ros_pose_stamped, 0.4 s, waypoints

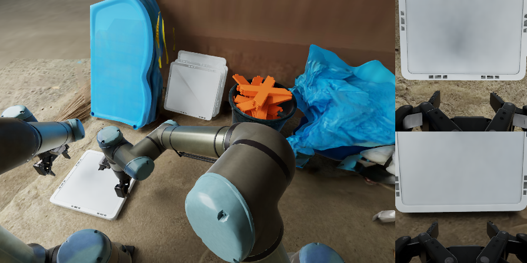R 283 294 50, 0 0 -100, 98 -19 0, 88. L 349 624 64, -1 0 -100, -98 20 0, 88. Camera -126 4 853, 67 4 -74, 6 -100 0
right_pose: {position: {x: 0.2825, y: 0.2938, z: 0.0497}, orientation: {x: 0.772, y: 0.636, z: 0.000, w: 0.001}}
right_gripper: {position: 0.0876}
left_pose: {position: {x: 0.3494, y: 0.6238, z: 0.0643}, orientation: {x: 0.633, y: -0.774, z: -0.001, w: 0.003}}
left_gripper: {position: 0.0876}

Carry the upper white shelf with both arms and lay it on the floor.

right_pose: {position: {x: 0.2833, y: 0.2954, z: 0.0422}, orientation: {x: 0.772, y: 0.636, z: 0.001, w: 0.001}}
left_pose: {position: {x: 0.3485, y: 0.6223, z: 0.0563}, orientation: {x: 0.633, y: -0.774, z: -0.001, w: 0.003}}
left_gripper: {position: 0.0476}
